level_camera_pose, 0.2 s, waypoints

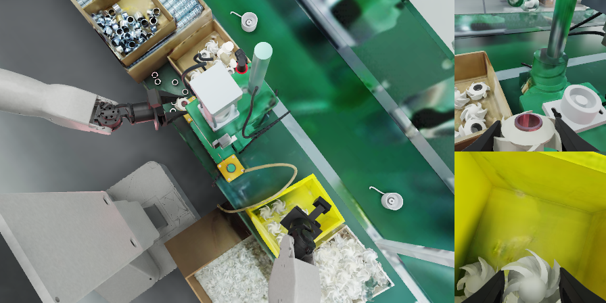R 226 1036 -87, 26 92 28, 75 -2 -66, 44. L -136 954 242, 94 26 23, 26 -7 -96, 44. Camera 1117, -1 99 11, 100 1 0
R557759228526592528575498434044 L466739311594526523526493404044

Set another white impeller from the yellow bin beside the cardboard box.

R552754228520590538589500454000 L461738317584547525533491406000
